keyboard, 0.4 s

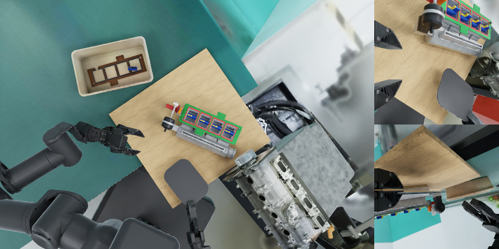R 9 1440 -244, -17 17 97, 21 -96 20, 4. L -188 1396 -9, 65 74 -17, -26 0 -97, 55. Camera 1532, 0 100 5, 100 0 0

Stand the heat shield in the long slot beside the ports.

R> d18 r41 w37 k10 q7 j11 x4 L> x1
